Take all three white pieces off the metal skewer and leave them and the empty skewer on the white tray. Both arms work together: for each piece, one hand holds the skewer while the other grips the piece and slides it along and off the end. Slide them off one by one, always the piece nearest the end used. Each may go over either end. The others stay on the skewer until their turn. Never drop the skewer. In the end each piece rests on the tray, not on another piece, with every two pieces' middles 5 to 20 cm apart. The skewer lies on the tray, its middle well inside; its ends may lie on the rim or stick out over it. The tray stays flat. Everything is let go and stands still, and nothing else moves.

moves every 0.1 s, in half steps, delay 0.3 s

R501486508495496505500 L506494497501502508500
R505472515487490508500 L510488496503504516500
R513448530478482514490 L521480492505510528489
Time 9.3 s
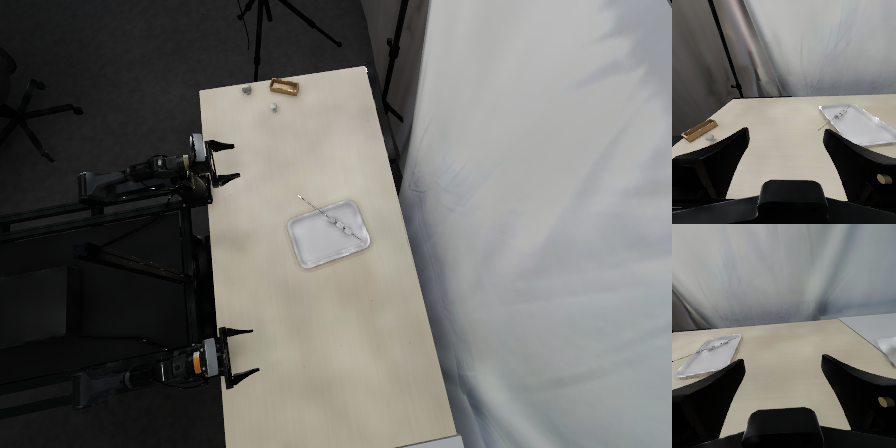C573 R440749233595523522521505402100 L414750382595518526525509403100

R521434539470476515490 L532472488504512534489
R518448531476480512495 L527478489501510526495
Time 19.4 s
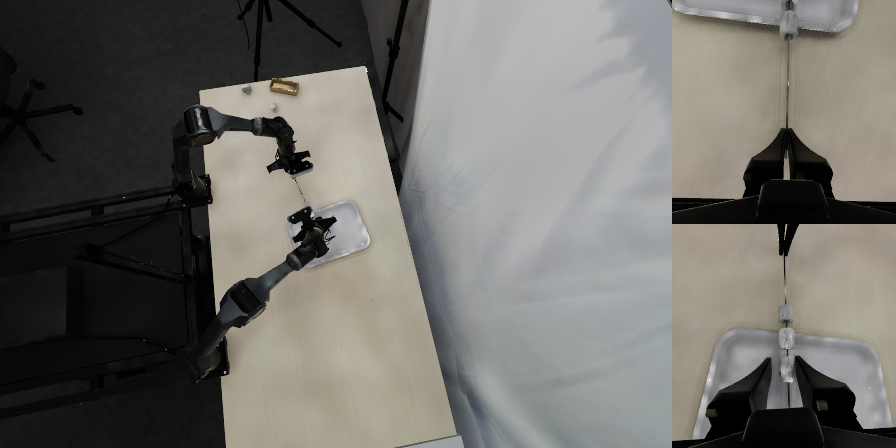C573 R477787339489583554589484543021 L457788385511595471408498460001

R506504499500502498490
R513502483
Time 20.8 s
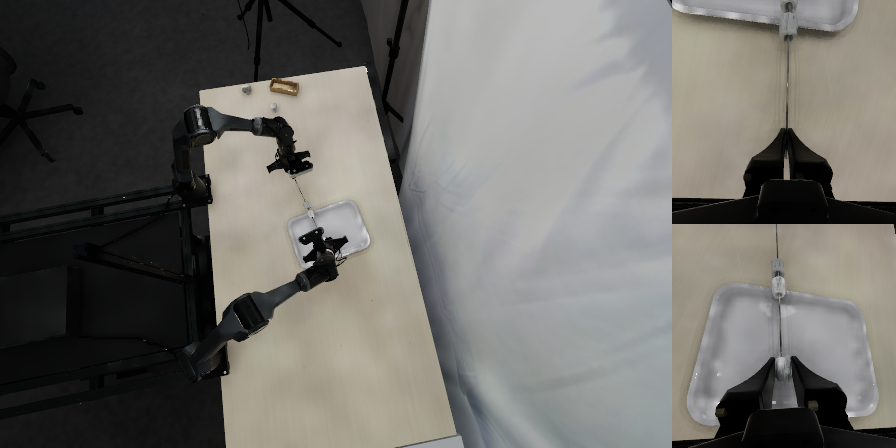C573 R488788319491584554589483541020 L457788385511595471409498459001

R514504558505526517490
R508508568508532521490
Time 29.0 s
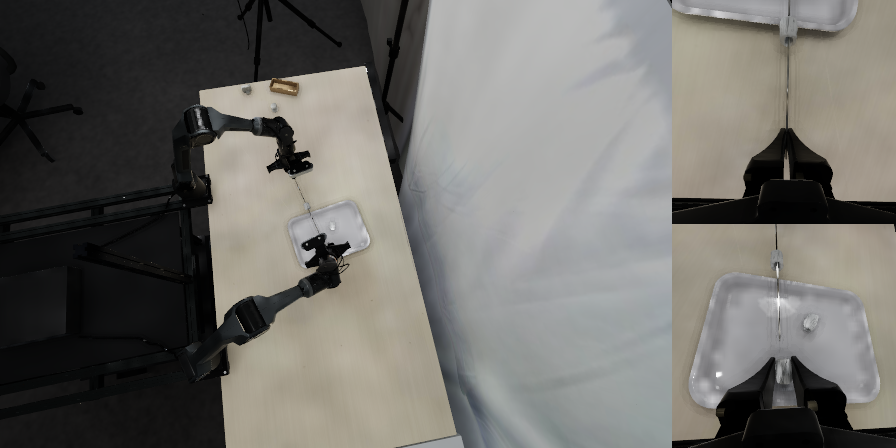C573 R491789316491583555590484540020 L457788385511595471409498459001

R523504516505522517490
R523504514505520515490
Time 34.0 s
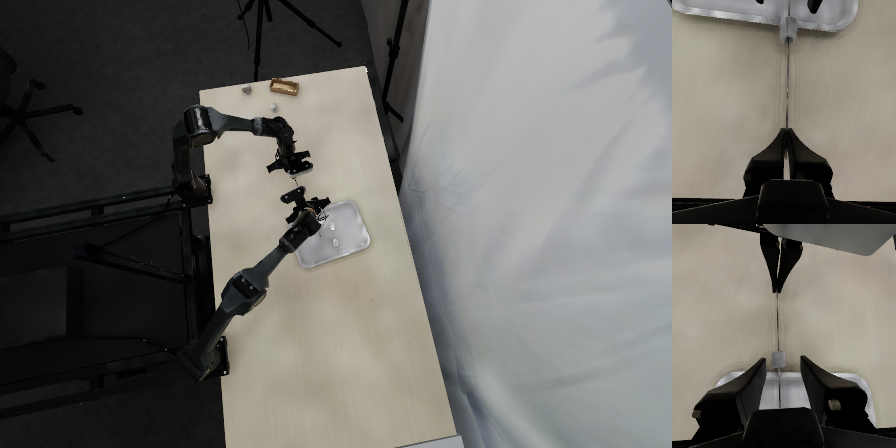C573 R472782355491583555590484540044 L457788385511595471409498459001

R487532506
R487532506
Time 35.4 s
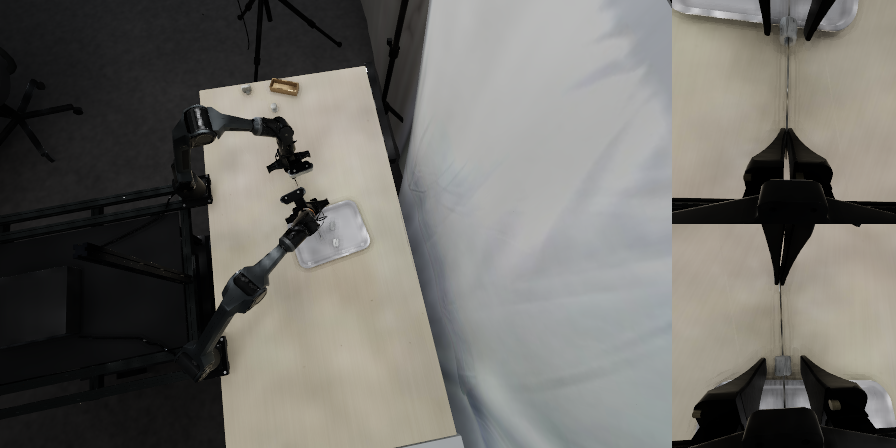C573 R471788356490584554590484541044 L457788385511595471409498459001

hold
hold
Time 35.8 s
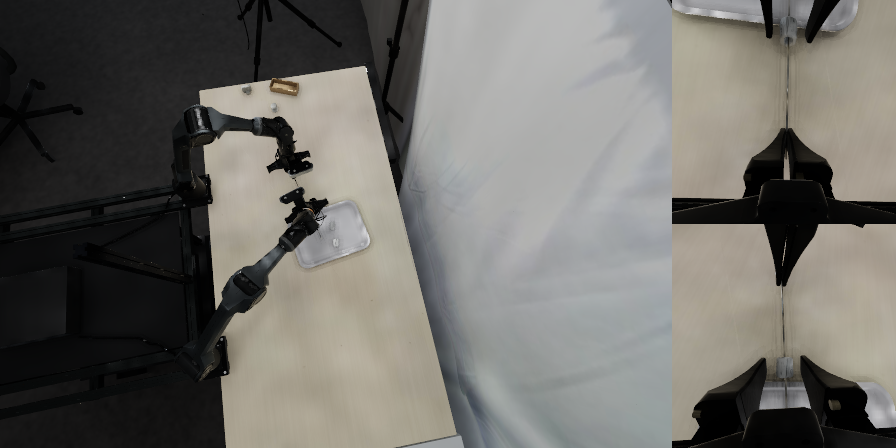C573 R470789356490584554590485541044 L457788385511595471409498459001

R502500500500500500466
R500500500500500500481
R500500500500500500490
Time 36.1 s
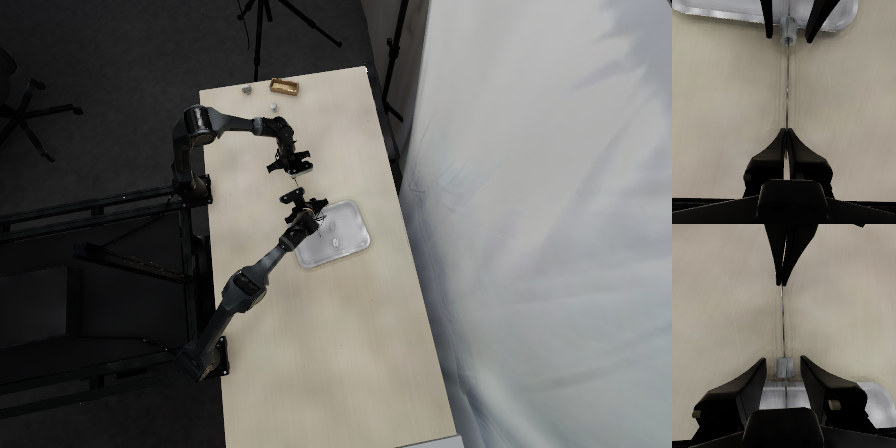C573 R470789356490584554590485541025 L457788385511595471409498459001

R502500500500500500490
R500500500500500500490
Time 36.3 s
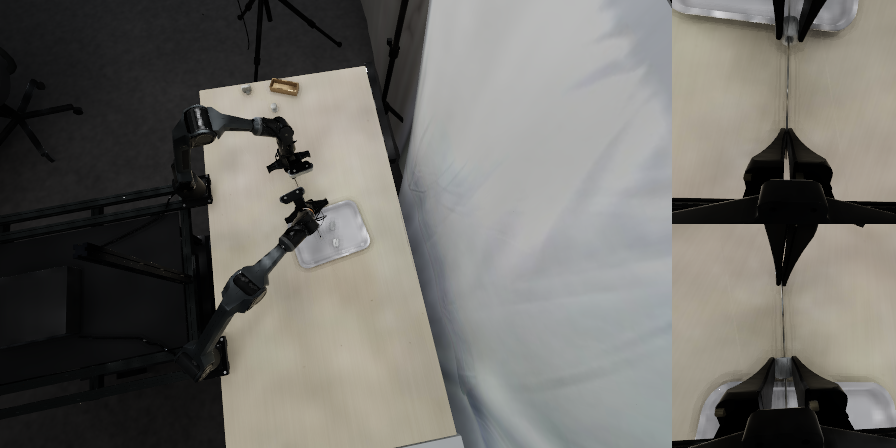C573 R470789356490584554590485541021 L457788385511595471409498459001

R509498482
R516496465
R528496440
R536496425
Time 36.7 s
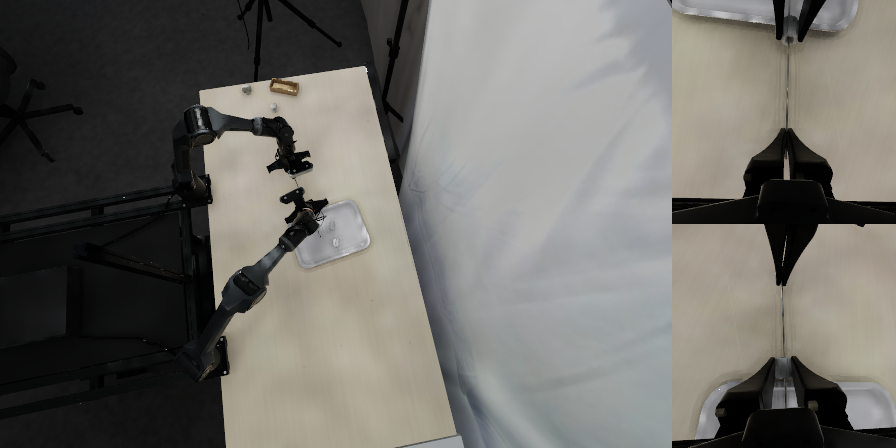C573 R470789356490584554590484541020 L457788385511595471409498459001

R532494438
R534492437
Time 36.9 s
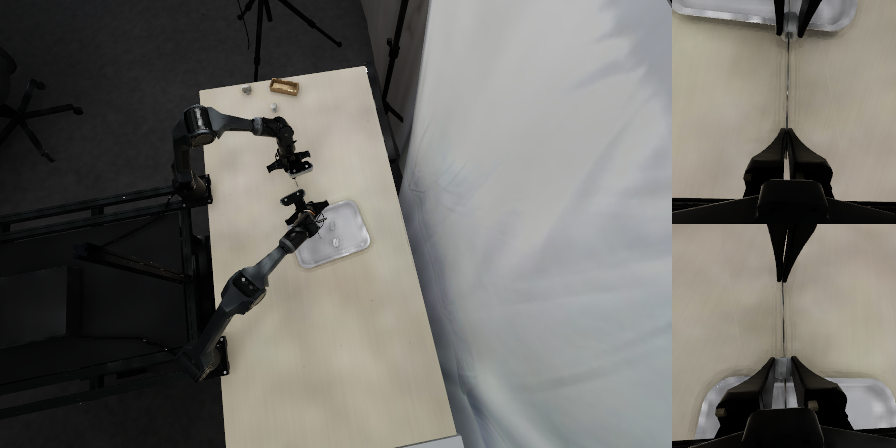C573 R472789352489584554590485541020 L457788385511595471409498459001

R535492431
R530488442
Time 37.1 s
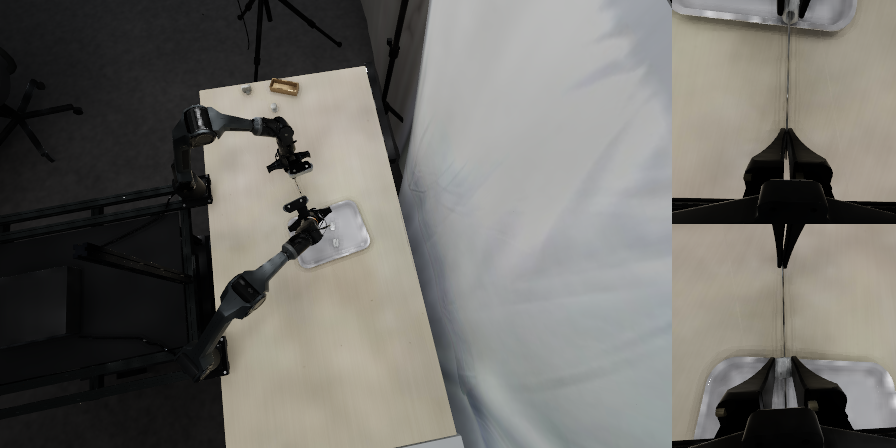C573 R474790346489584553590486541020 L457788385511595471409498459001

R534488437
R535488433
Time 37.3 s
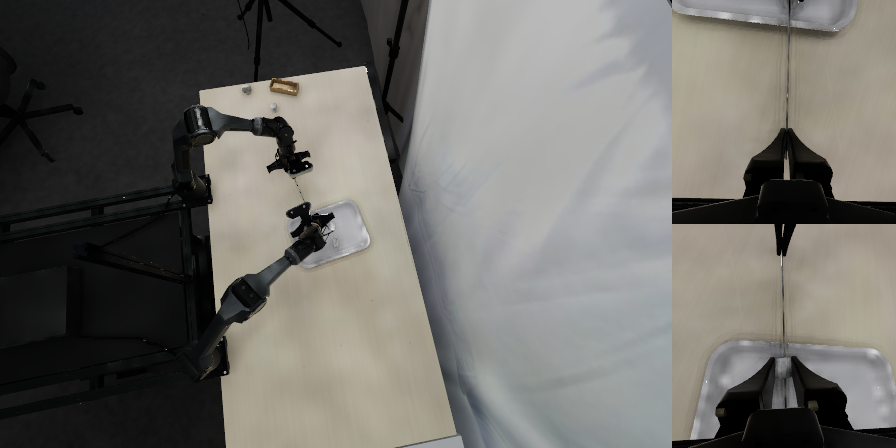C573 R477790339489584553590486541020 L457788385511595471409498459001

R531488444
R534488437
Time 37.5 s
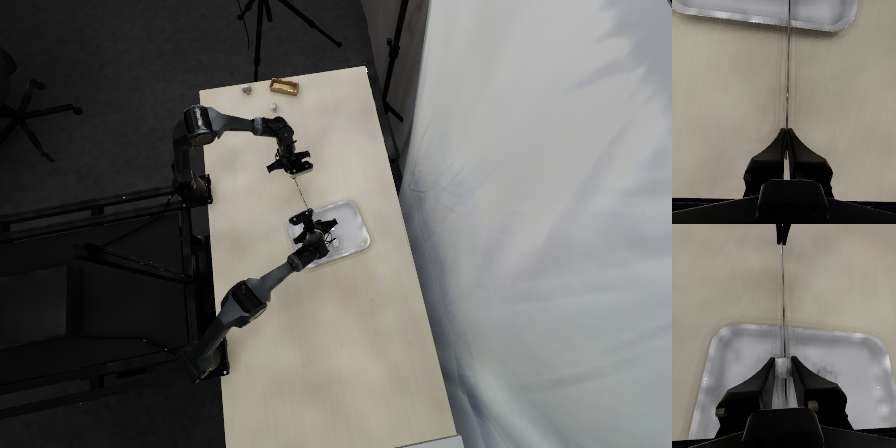C573 R479790336489584553590486541020 L457788385511595471409498459001

R535488431
R529488442
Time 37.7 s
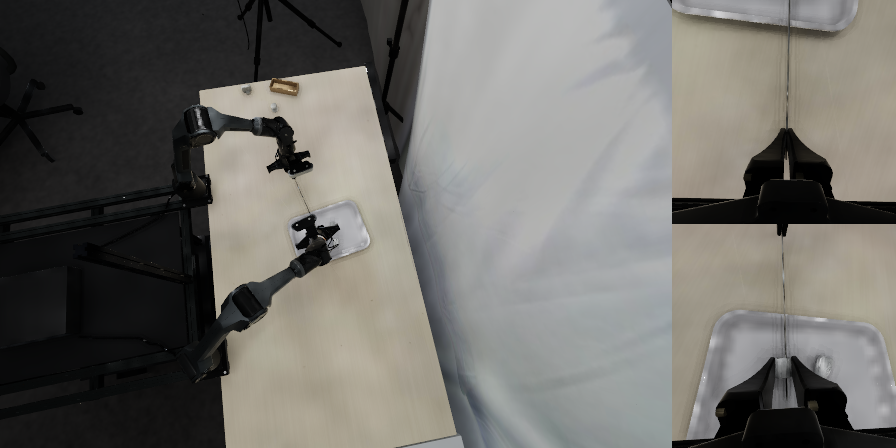C573 R481791330489584553590486541020 L457788385511595471409498459001

R530488438
R529488436
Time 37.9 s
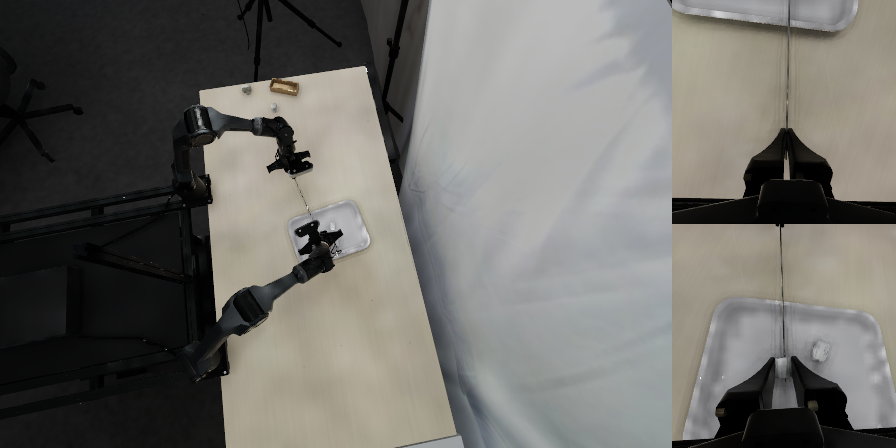C573 R485791324489584554590485541020 L457788385511595471409498459001

R520488450
R490492467497502507490
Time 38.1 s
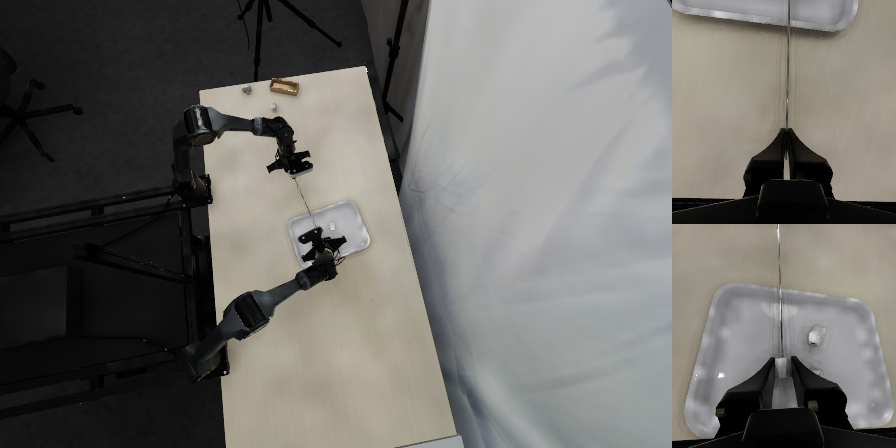C573 R487791321490584554590485540020 L457788385511595471409498459001

R463496484492504512490
R454498492490504514490
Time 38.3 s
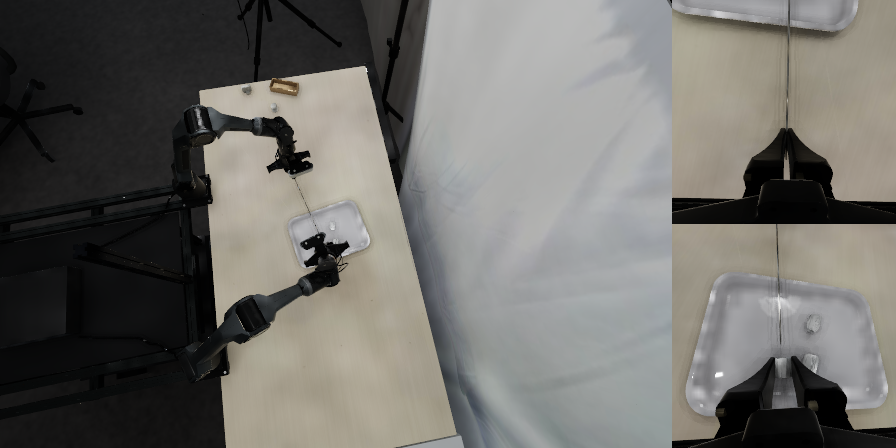C573 R490791315491584554591484540020 L457788385511595471409498459001

R457502497488506514490
R465504500490506514490
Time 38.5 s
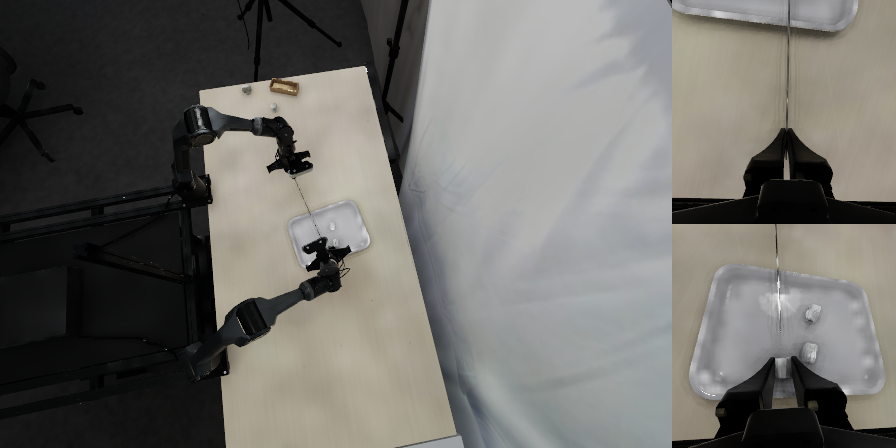C573 R488791314490584553591487539020 L457788385511595471409498459001

R471504499490506514490
R473504499492504512490
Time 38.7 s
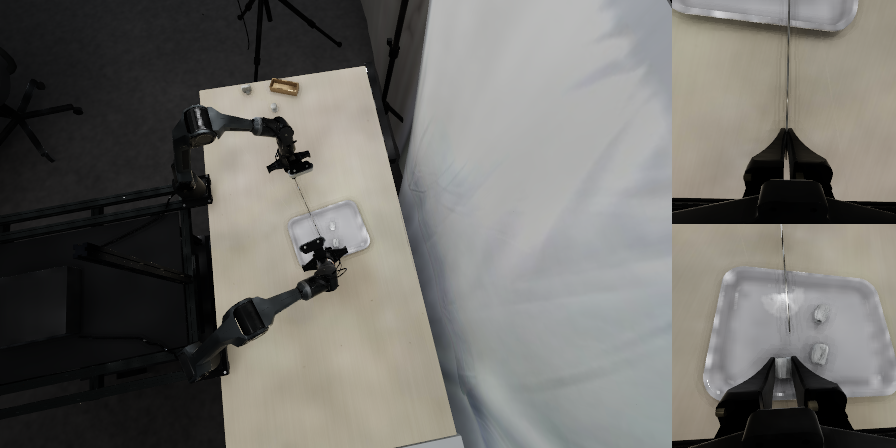C573 R485792314488585551592491538020 L457788385511595471409498459001

R475506498492502512490
R477508498492502510490
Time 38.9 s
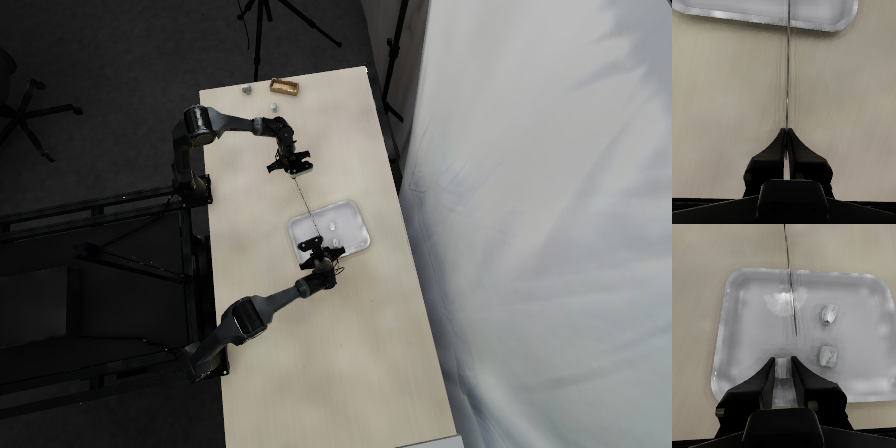C573 R482793314486586549593495536020 L457788385511595471409498459001

R481506497492502510490
R484508499495500507490
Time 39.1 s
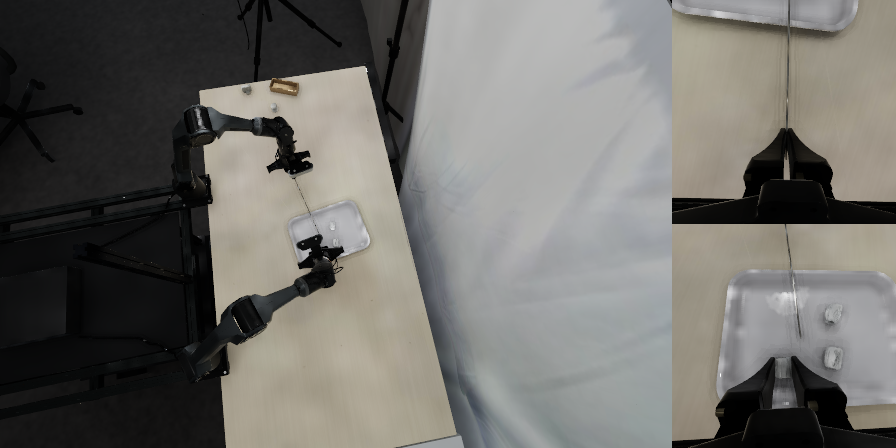C573 R482793314485586549594497535020 L457788385511595471409498459001

R486508498497500505490
R487506498496498503524
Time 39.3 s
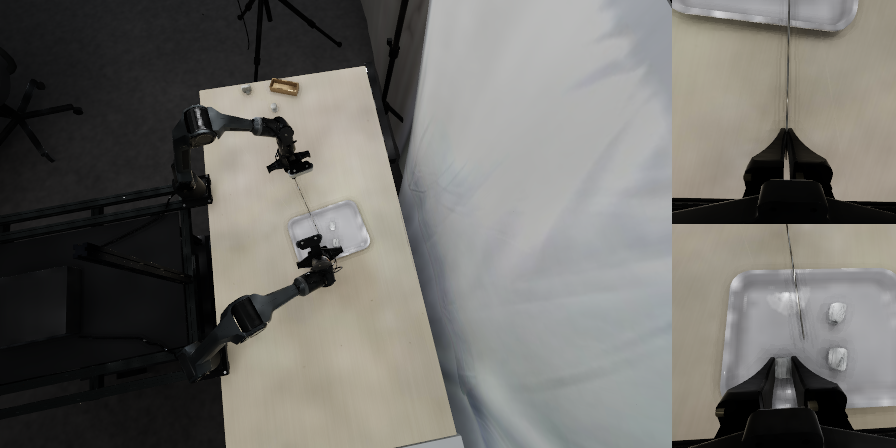C573 R480793315483586547594500534020 L457788385511595471409498459001

R487506498496498503524
R489504498496500503515
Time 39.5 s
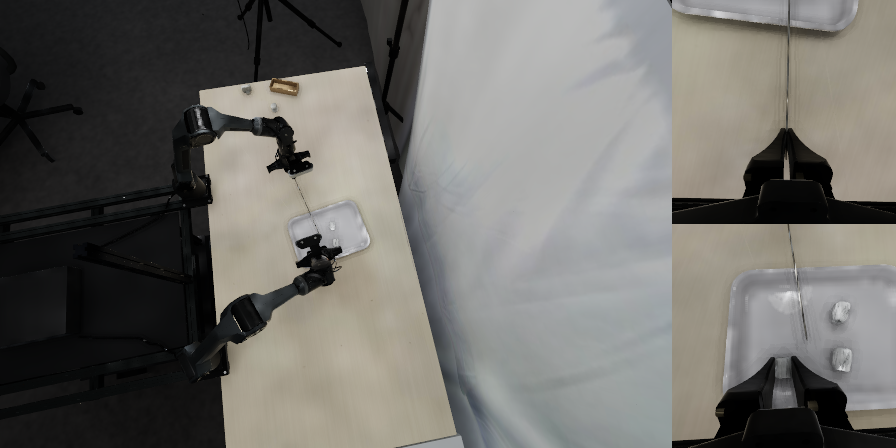C573 R480793315483587547594500534020 L457788385511595471409498459001

R493504495
R495504495
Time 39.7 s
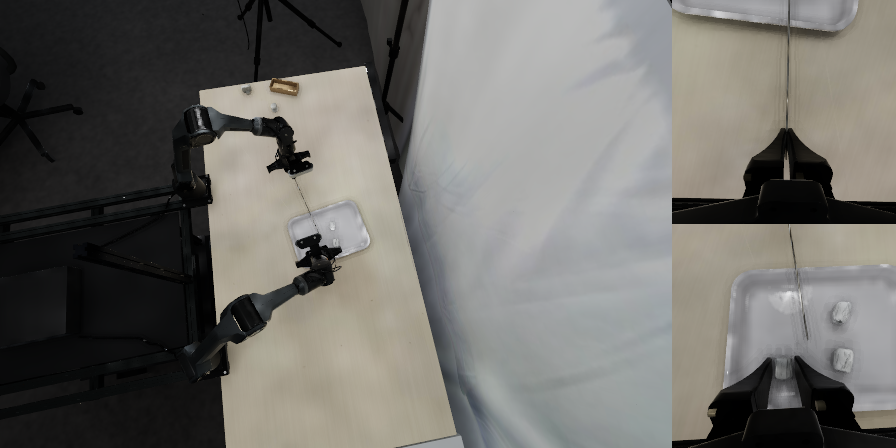C573 R479794315483587547594500534042 L457788385511595471409498459001

R495502495
R495502497
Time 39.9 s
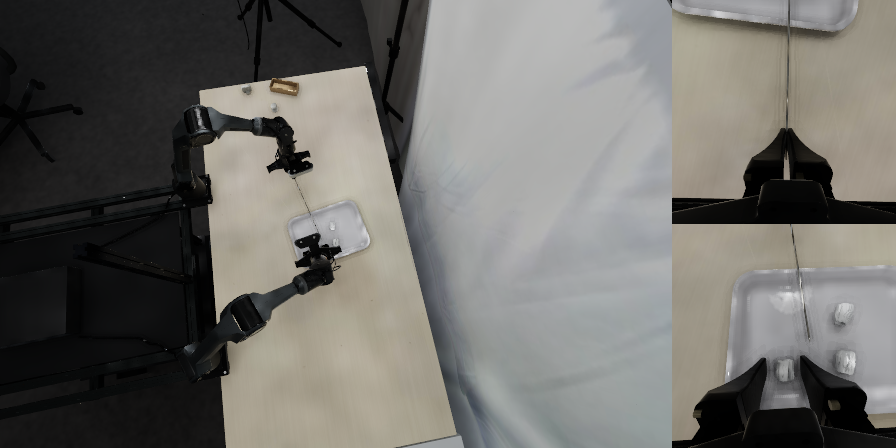C573 R479794315482587547594501534043 L457788385511595471409498459001

R498500498
hold
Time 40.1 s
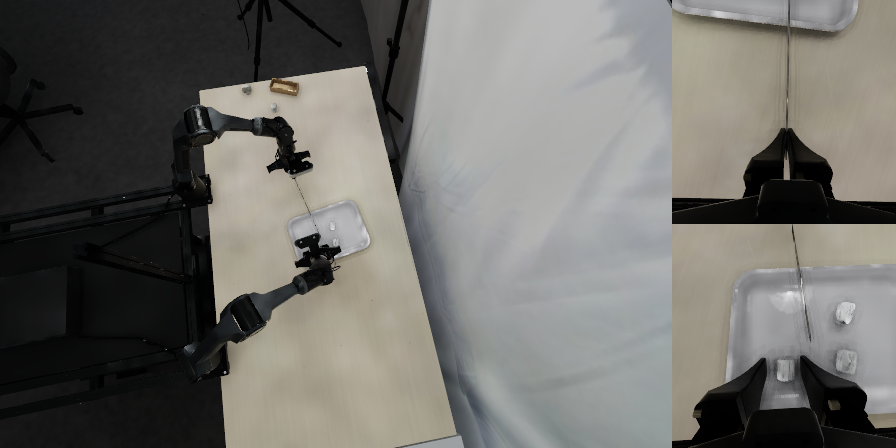C573 R479794315482587546594501534043 L457788385511595471409498459001

hold
hold
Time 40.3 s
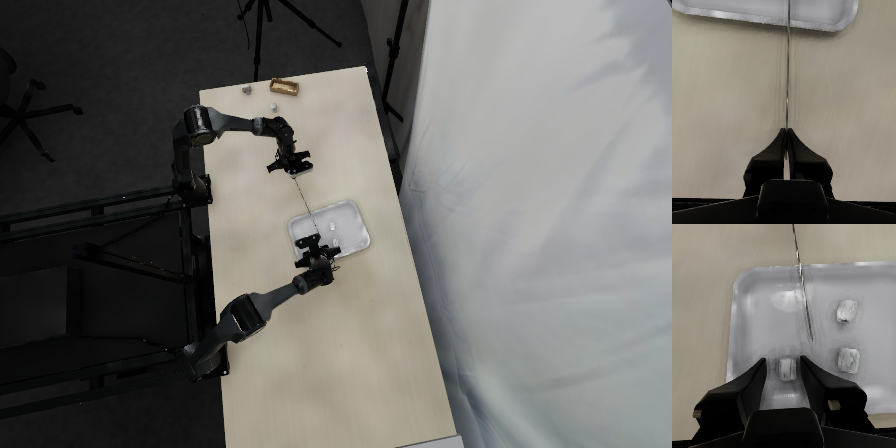C573 R479794314482587546594502534043 L457788385511595471409498459001

R495470497 L513498481500502500499
R491442493 L524498465500504500499
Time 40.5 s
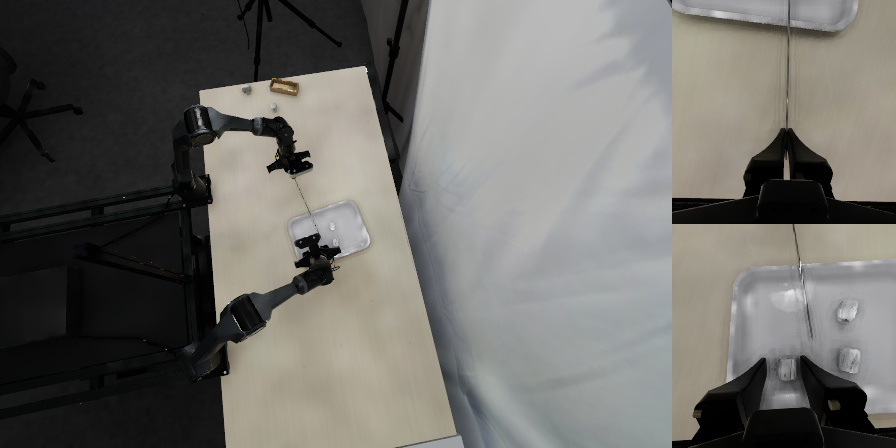C573 R479795314482587546594502534043 L457788385511595471409498459001

R482426481 L537500445498506502499
R473422472 L542506428499510504499
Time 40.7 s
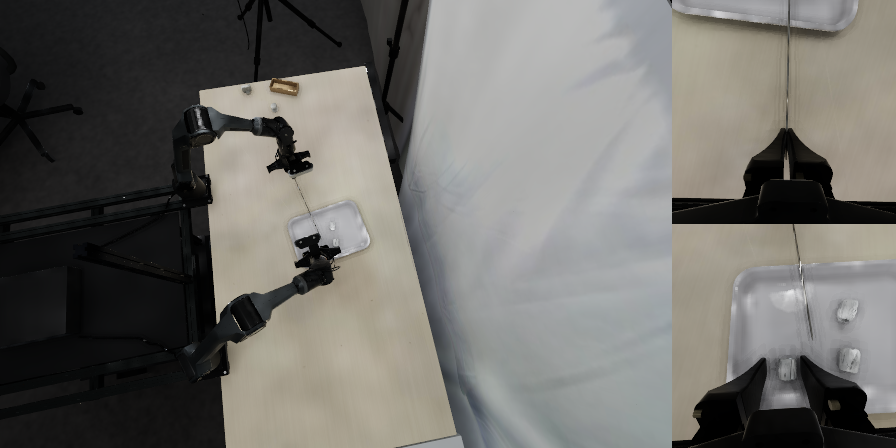C573 R478793314482587545594502534043 L458788384512595471409499459001

R473438472 L533508433499508504499
R471450464 L529510436499508506499
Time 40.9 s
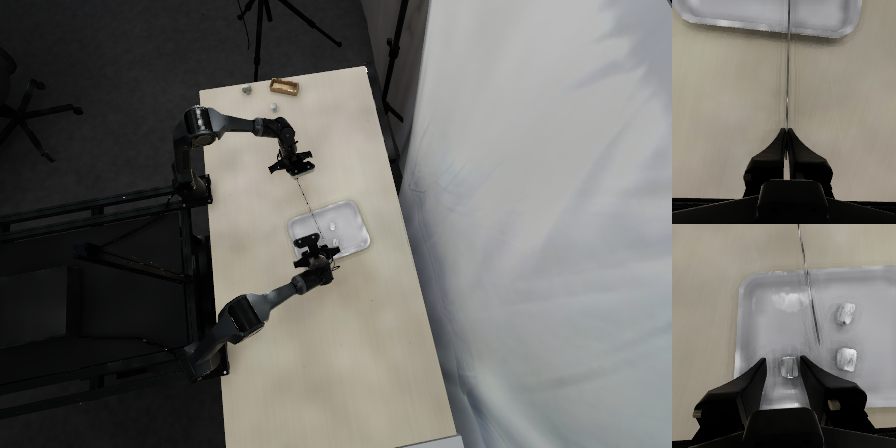C573 R477788313482587545594502534043 L461787382513595471408500460001

R473460460 L527512443499508506499
R473464460 L523512445501508506499
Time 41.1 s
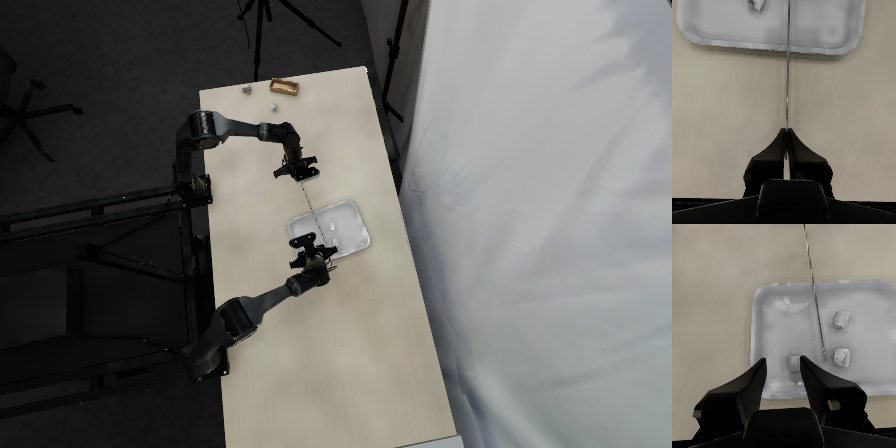C573 R473782311481587545594502535043 L466787375512595471407500462001

R480470467 L516512455501506506499
R483476473 L510516464501506506499
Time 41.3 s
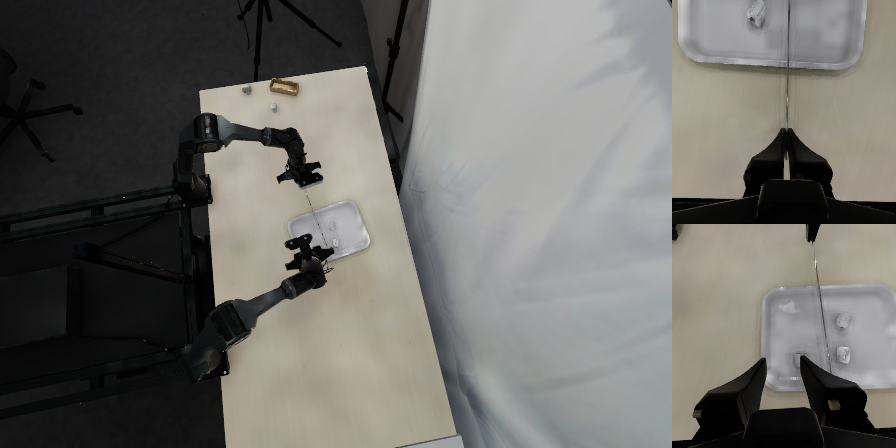C573 R471779309481587545594503534043 L468788371511595470407500464001

R486482478 L507520472501504504499
R488486480 L502522479
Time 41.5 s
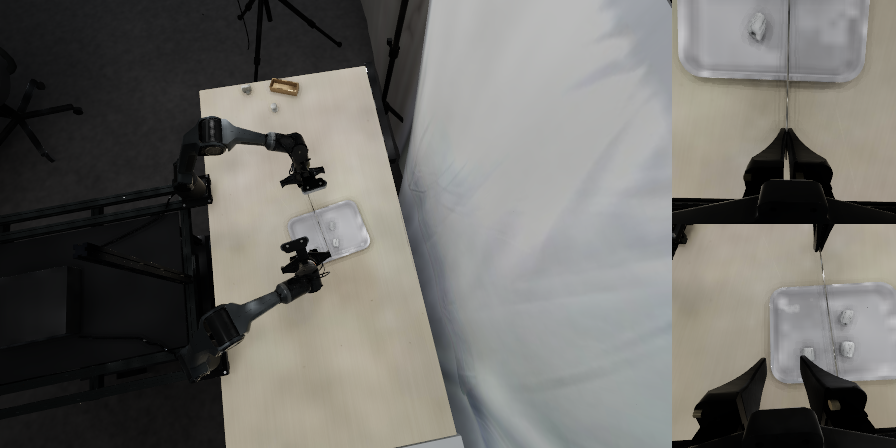C573 R469777306481587545594503533043 L471788368511595470406500465001

R493488483 L503522481
R495488485 L505520483
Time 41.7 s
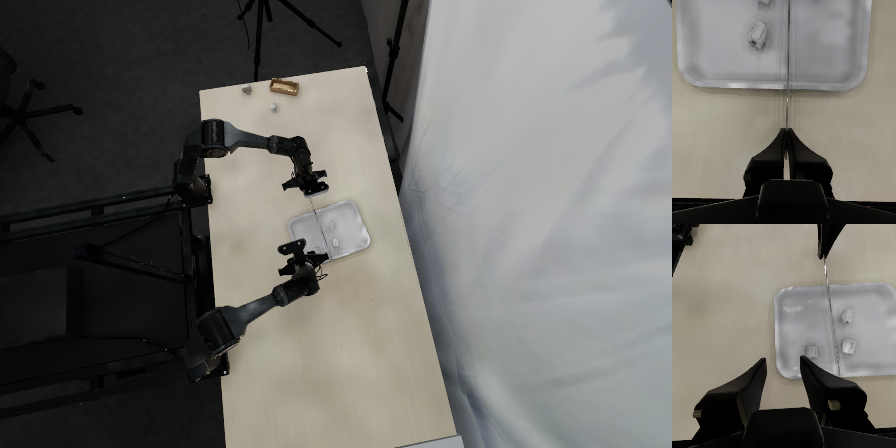C573 R467775304481587545594503534043 L472789365510595470406499466001

R496488487 L507520483
R498488488 L504518485
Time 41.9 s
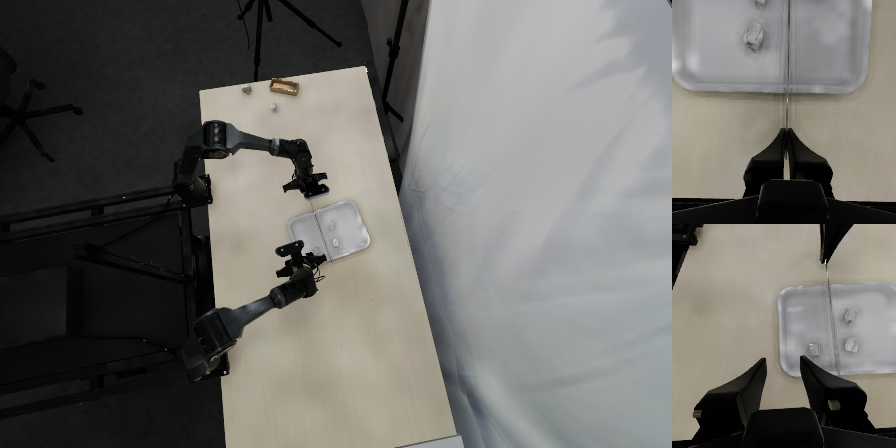C573 R466775303481587545594503534043 L472791364509595470406498467001

R501492492 L502518487
R505494495 L502518487
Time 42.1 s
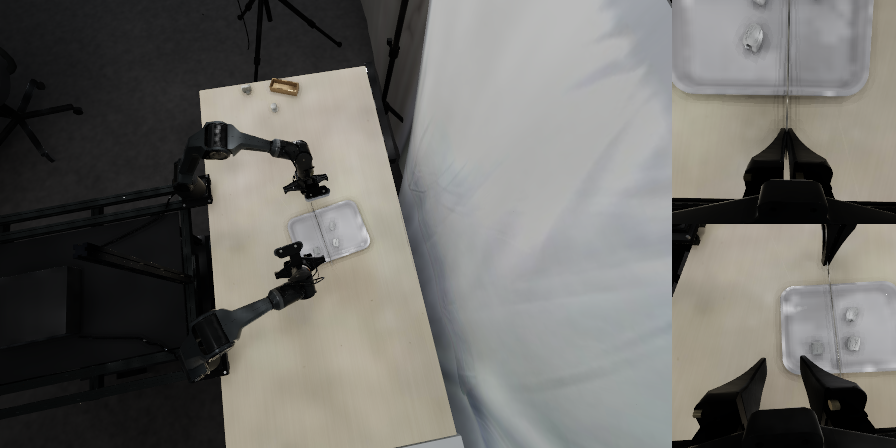C573 R465774302481587545594503534043 L472791363509595470406499467001

R506494497 L500516490501502504531
R506494497 L498514490501502504531
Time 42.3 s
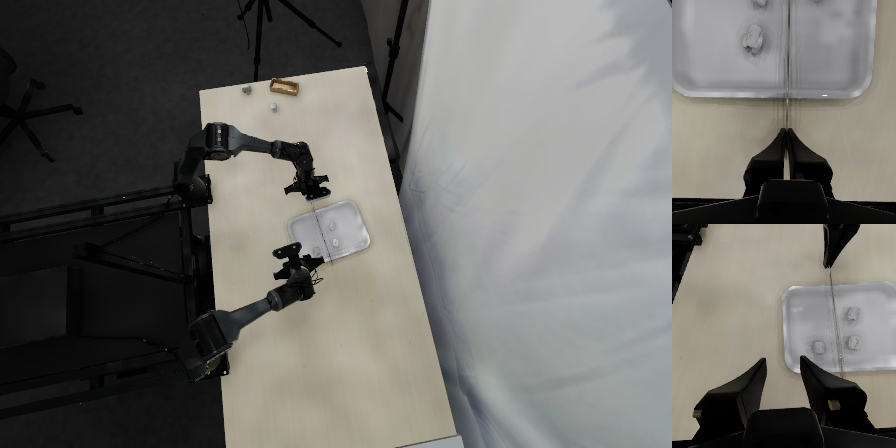C573 R465774302481587545594503534043 L473792363509595470406499467001

R506494497 L499512492501502504521
R504496497 L499508494
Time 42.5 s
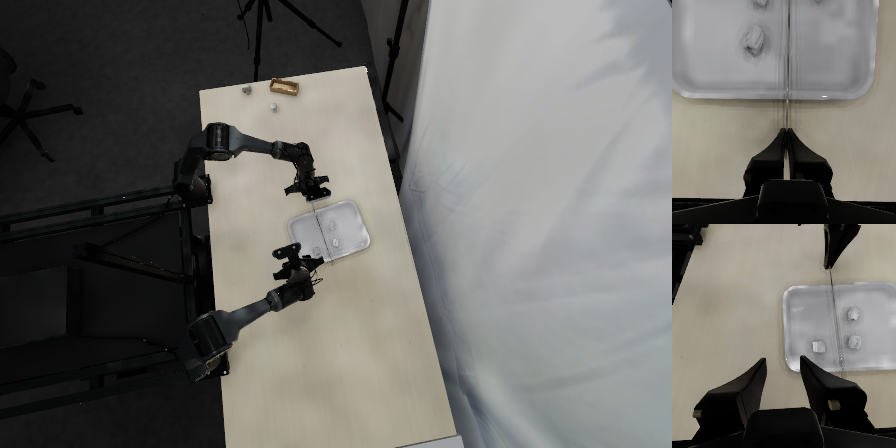C573 R465774302481587545594503534043 L473792362509595470406498467011

R504496499 L497506494
L497506494
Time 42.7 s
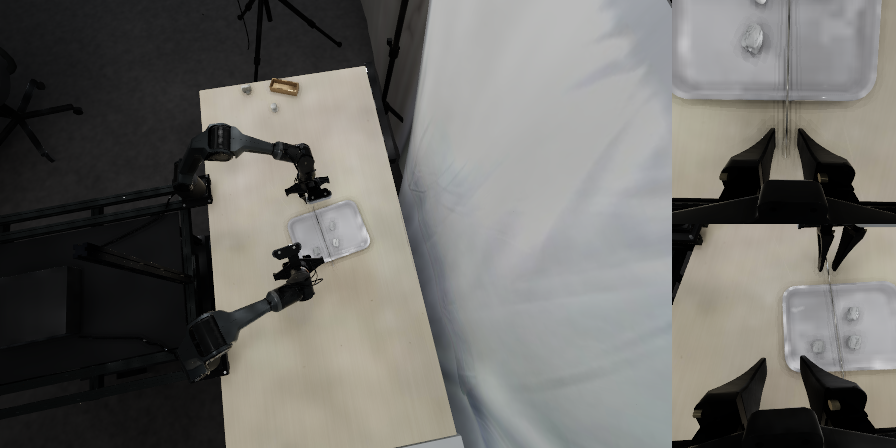C573 R465773301481587545594503534043 L473793362509595470406498467031

L497506494
L497504496
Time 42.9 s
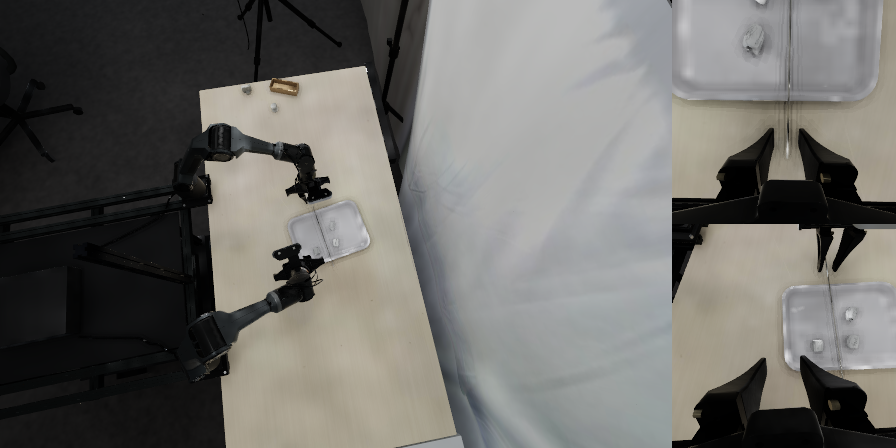C573 R465773301481587545594502534043 L474793362509595470406498467032

hold
hold
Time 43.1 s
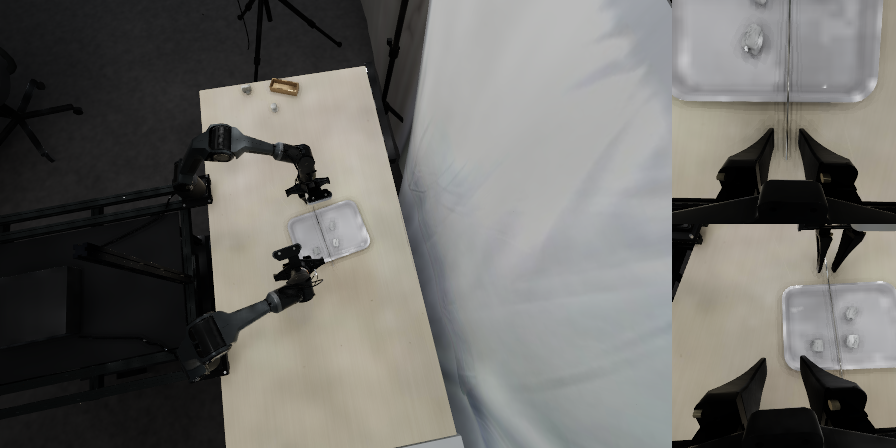C573 R465773301481587545594502534043 L474794362508595470405498467032

hold
hold
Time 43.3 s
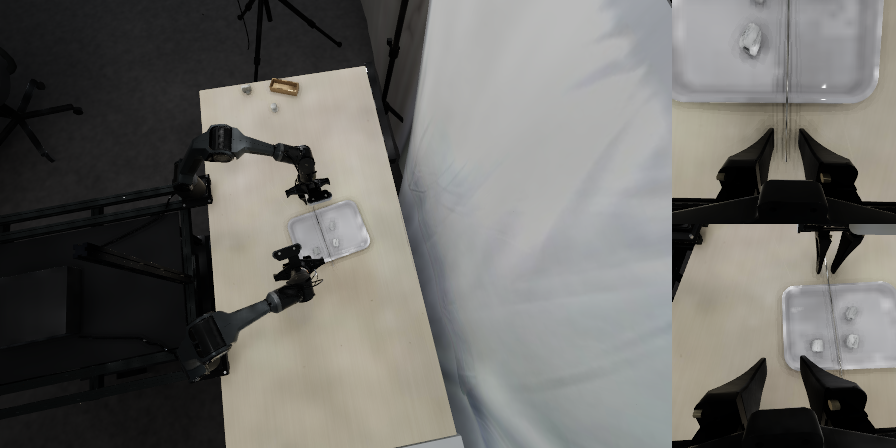C573 R465773301481587545594502534043 L473794362508595470405498468032

L498474502500500500506
L497448505500500500506
L494422513500500500510
L494402523500498498507
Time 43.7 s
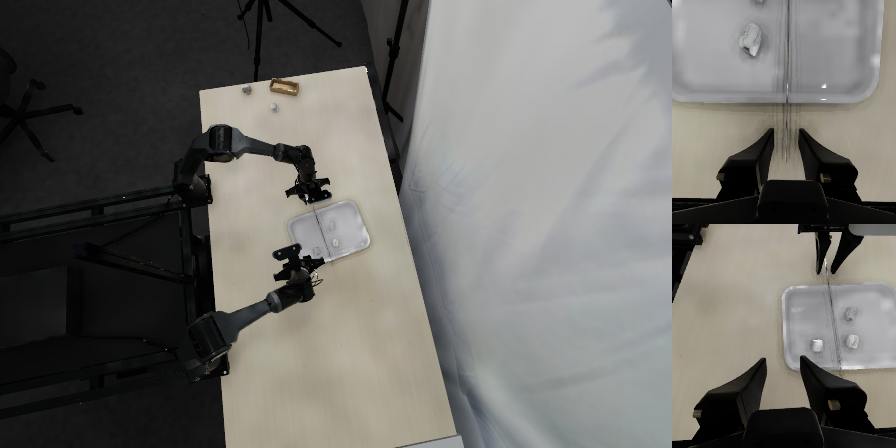C573 R465773301481587545594502534043 L473793362507595470405497468035

L491404532500498498509
L487414541500498498506
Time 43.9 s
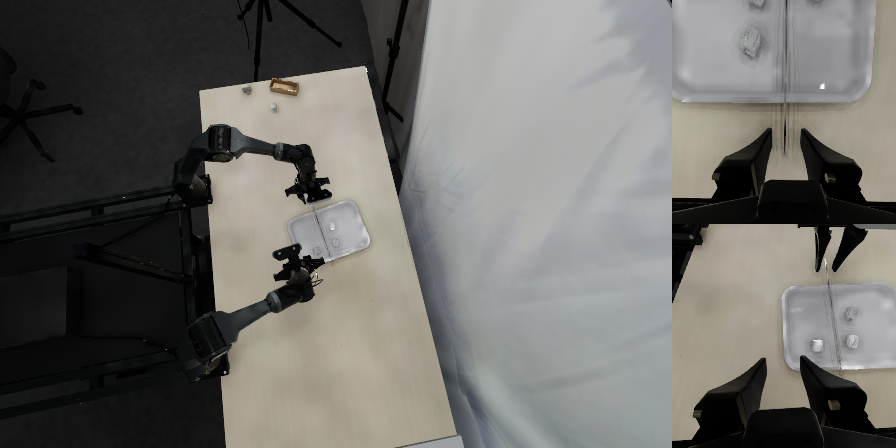C573 R465773301481587545594502534043 L473789362506595470405496468041

L489444532
L495470519
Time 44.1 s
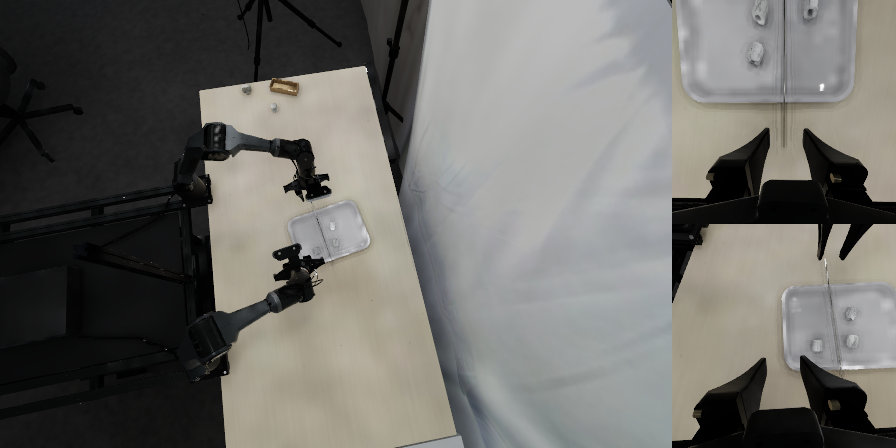C573 R465773301481587545594502534043 L472779364507595470405497468048

L498486511
L497490507
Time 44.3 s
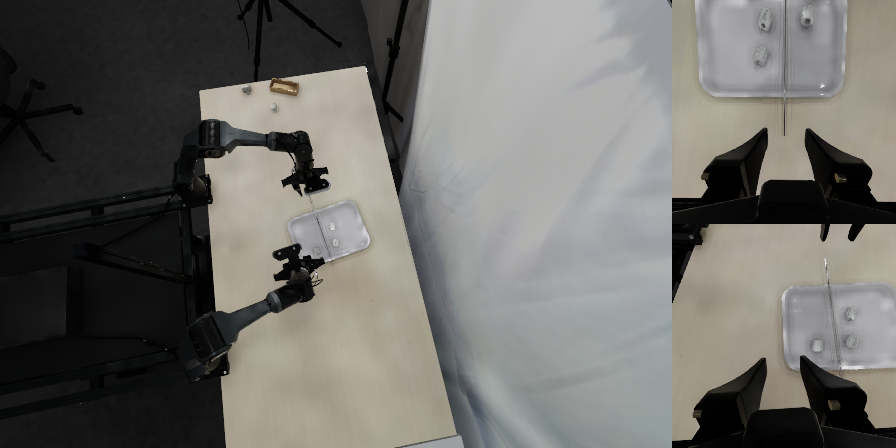C573 R465773301481587545594502534043 L472775366508595470406498467049

L497492507
L497494505
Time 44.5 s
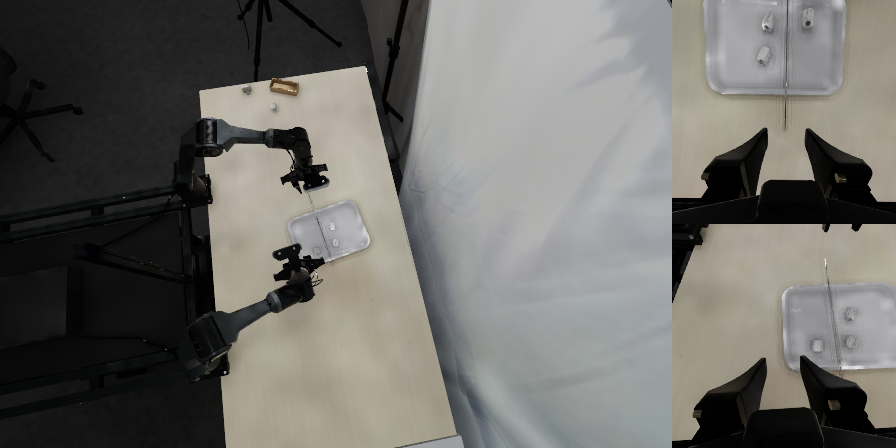C573 R465773301481587545594502534043 L472775366509595470406498467049

L496498503
hold
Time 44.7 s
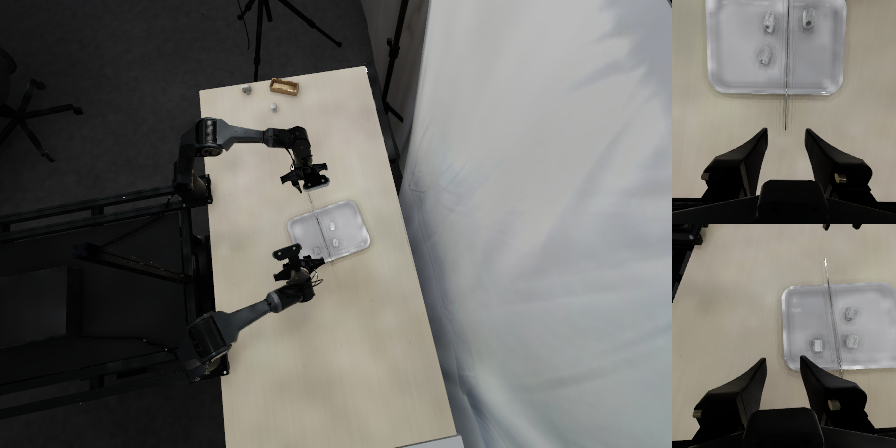C573 R465773301481587545594502534043 L472774367510595470406499467049

hold
hold
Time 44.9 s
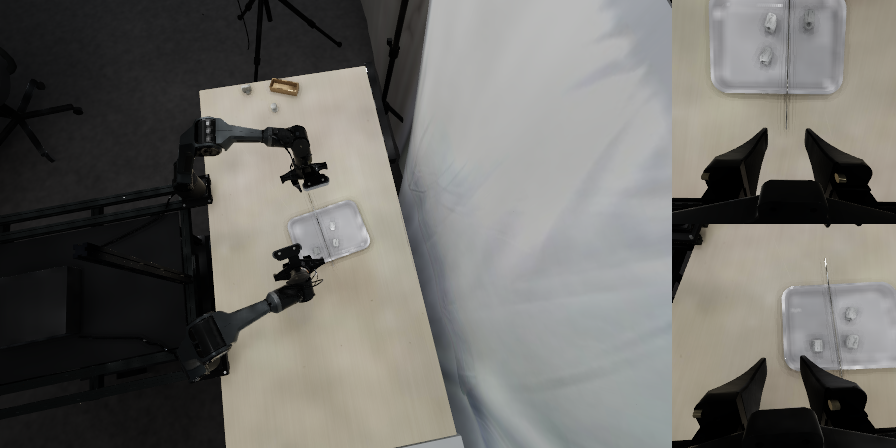C573 R465773301481587545594502534043 L472774367510595470406500467049

hold
hold
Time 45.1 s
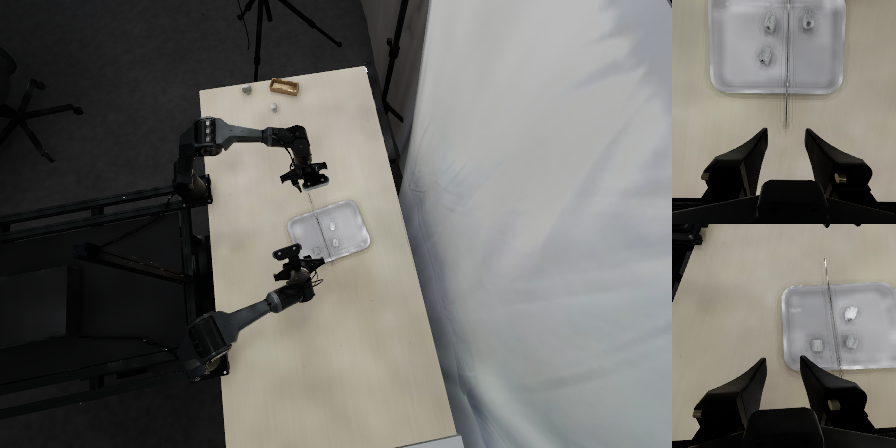C573 R465773301482587545594502534043 L472774367510595470406499467049

hold
hold
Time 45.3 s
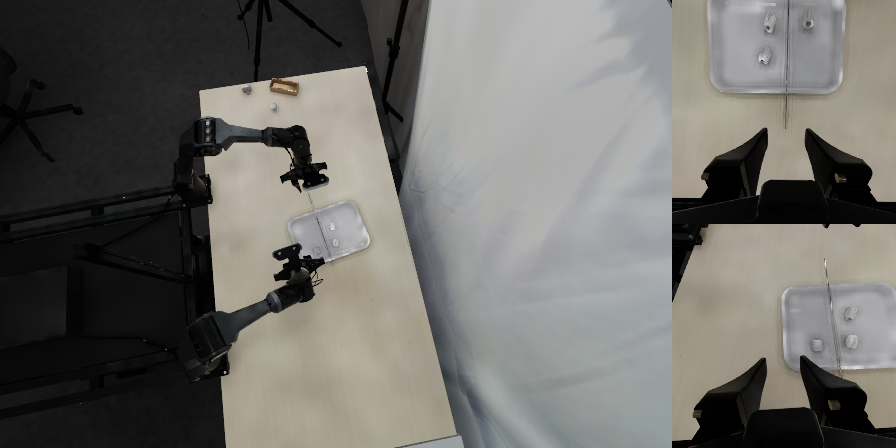C573 R465773301482587545594502534043 L472774367510595470406499467049

hold
hold
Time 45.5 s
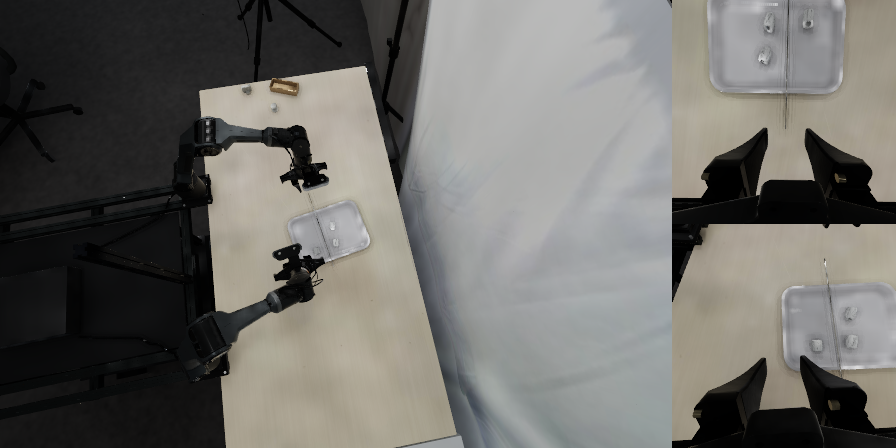C573 R465773301482587545594502534043 L472774367510595470406499467049

hold
hold
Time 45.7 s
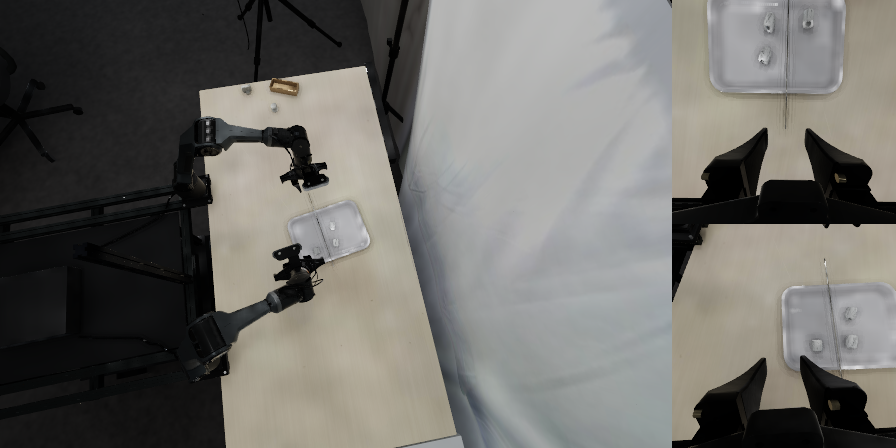C573 R465773301482587545594502534043 L472774367510595470406499467049

hold
hold
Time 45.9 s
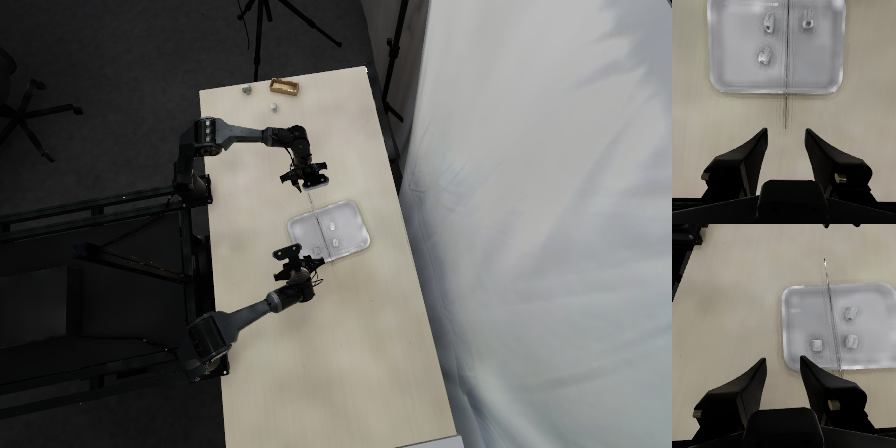C573 R465773301482587545594502534043 L472774367510595470406499467049

hold
hold
